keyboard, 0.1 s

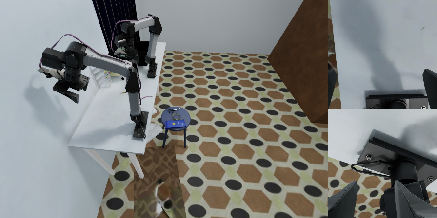R -230 647 1037, -8 100 0, -39 -3 92, 37. L -434 516 513, -50 87 4, 10 1 100, 87. Camera 846, 0 78 63, 100 0 0

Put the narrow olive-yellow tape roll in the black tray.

R> d11 f8 s7 q2 l1 x1
